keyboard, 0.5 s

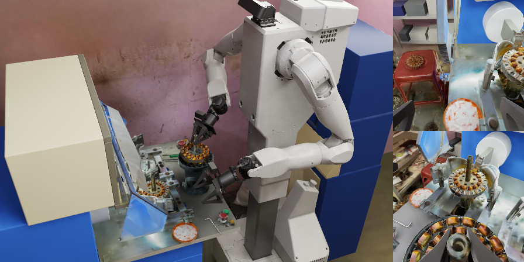R -10 1112 1546, -56 44 -70, -79 -2 61, 17. L 15 1161 1265, -88 37 -32, -34 0 94, 90. Camera 1374, 0 56 83, 100 0 0

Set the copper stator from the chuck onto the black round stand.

R> d1 f12 w1 x17 L> x1
